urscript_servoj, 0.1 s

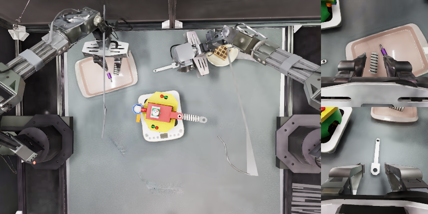R joints -47 34 5 60 47 -108, 283 -21 31, -23 67 -71, 94 34 2, 38. L joints 55 28 4 -16 80 -31, 271 210 54, -50 1 -87, 4 100 -2, 35. Camera 149 -1 773, -3 6 -100, 0 -100 -6
servoj([-0.8192, 0.5854, 0.0910, 1.0398, 0.8231, -1.8852]) # right
rq_move(81) # right
servoj([0.9569, 0.4957, 0.0673, -0.2710, 1.4038, -0.5335]) # left
rq_move(93) # left

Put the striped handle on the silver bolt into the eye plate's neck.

rq_move(76) # right
servoj([0.9581, 0.5120, 0.0627, -0.2715, 1.3833, -0.5349]) # left
rq_move(95) # left
